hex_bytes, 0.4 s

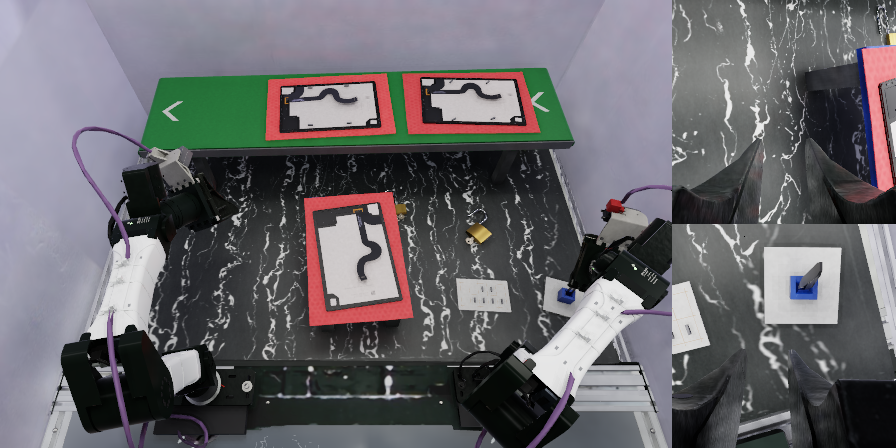R 446 780 345, 21 78 59, 94 0 -33, 22. L -244 760 495, 43 54 72, 83 -56 -8, 22. Camera 952, -2 86 51, 100 3 0

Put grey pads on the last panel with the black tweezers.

800800800800800800C088067FB7F97FC80F803C20
